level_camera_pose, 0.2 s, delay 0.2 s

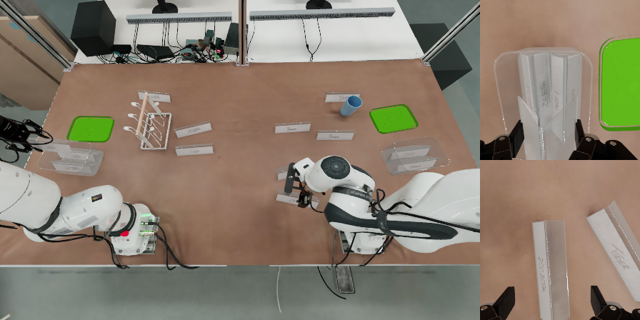R 260 825 158, 1 100 1, 26 -1 97, 88. L -903 759 365, 19 98 -5, 12 3 99, 61. Camera 936, -1 94 35, 100 1 0
R565706289501600501526499597088 L274690341519598495512503599061

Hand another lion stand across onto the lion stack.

R564707288500600500522500598089 L271706342519598497511500599020
